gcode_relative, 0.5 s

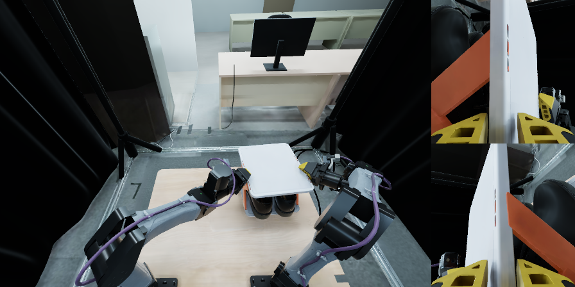R 355 -371 213, 69 66 -29, -5 -36 -93, 18. L 332 -140 211, 60 -73 -33, 8 -35 93, 19. Camera -57 -24 796, 70 0 -71, -2 -100 -2

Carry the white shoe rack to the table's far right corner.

T1 G91 G1 X1.5 Y-36.2 Z-8.3 A0.0 B0.2 C-2.3 S0.0
T2 G91 G1 X11.5 Y-35.5 Z-9.8 A0.0 B0.3 C-2.9 S0.0
